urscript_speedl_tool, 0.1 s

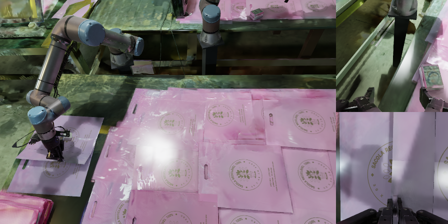R -686 1092 506, -4 96 -29, 13 29 95, 9. L 673 960 1543, -46 87 -17, -36 0 93, 76. Camera 1147, -9 82 57, 99 11 0

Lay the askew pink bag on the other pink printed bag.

speedl(in_tool([-0.011, -0.200, 0.088, 0.21, -0.02, -0.07]), a=5) # right
rq_move(254) # right
speedl(in_tool([-0.030, 0.236, 0.153, 0.00, 0.00, 0.00]), a=5) # left
rq_move(36) # left
